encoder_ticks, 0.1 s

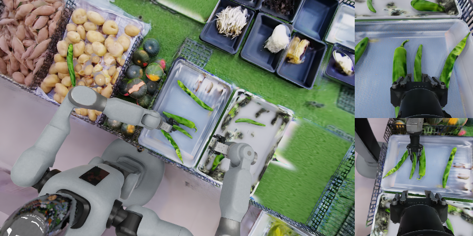R joints -111 -23 57 90 33 4 -68, 424 -401 184, 2 30 -95, 99 10 5, 51. L joints -7 -84 88 -78 -65 31 7, 415 -206 -45, 10 -48 -87, -99 3 -13, 32. Camera 392 -215 1354, 6 2 -100, 44 -90 0
781,1785,2696,3073,2426,2090,1280,51,1966,1092,3046,1166,1310,2395,2125,32

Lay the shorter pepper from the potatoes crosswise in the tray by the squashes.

781,1785,2696,3073,2426,2090,1280,51,1949,1101,3039,1142,1303,2409,2124,33
